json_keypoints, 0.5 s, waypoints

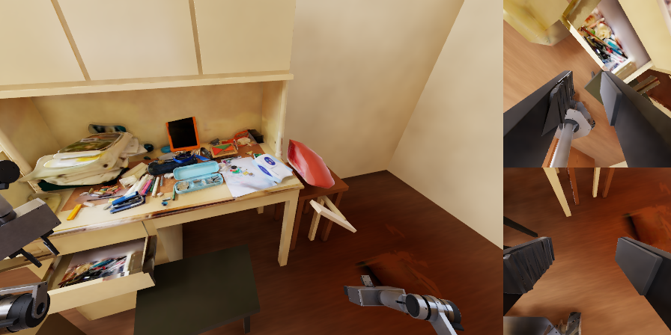R 615 -399 -186, 51 1 -86, 0 -100 -1, 72. L 594 601 79, 0 1 -100, 89 -47 0, 33. Base. Camera 252 -1 627, 82 0 -57, 0 -100 0
{"right": {"points": [554.4, -399.5, -82.6, 615.1, -352.7, -185.7, 615.3, -444.7, -186.4]}, "left": {"points": [594.0, 599.6, 199.4, 617.8, 588.2, 79.4, 570.9, 612.9, 79.5]}, "base": [0.0, 0.0, 0.000]}

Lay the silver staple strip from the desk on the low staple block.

{"right": {"points": [554.3, -399.7, -82.6, 615.0, -352.9, -185.8, 615.1, -444.9, -186.5]}, "left": {"points": [593.9, 599.7, 199.5, 617.6, 588.5, 79.5, 571.1, 612.9, 79.5]}, "base": [24.7, -4.9, -0.043]}
